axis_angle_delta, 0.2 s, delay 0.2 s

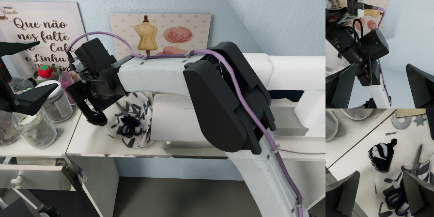R 366 230 91, 46 57 -68, 78 -63 0, 76. L 251 264 314, 93 -34 -13, 17 7 98, 87. Camera -98 9 558, 70 3 -71, 3 -100 -1

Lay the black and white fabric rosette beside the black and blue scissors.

done
